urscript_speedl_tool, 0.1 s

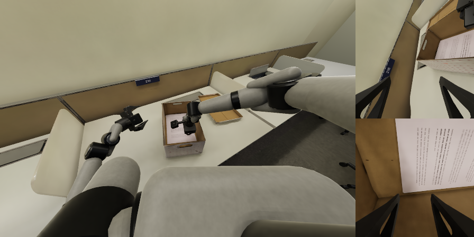R 66 529 400, -1 99 15, -11 -15 98, 54. L -195 377 395, 53 20 82, 40 80 -45, 84. Base. Camera 641, 0 72 69, 100 0 0

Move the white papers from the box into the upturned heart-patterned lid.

speedl(in_tool([-0.003, -0.031, 0.140, 0.16, 0.00, 0.02]), a=5) # right
rq_move(100) # right
speedl(in_tool([0.000, 0.000, 0.000, 0.00, 0.00, 0.00]), a=5) # left
rq_move(16) # left
set_base([0.000, 0.000, 0.00])
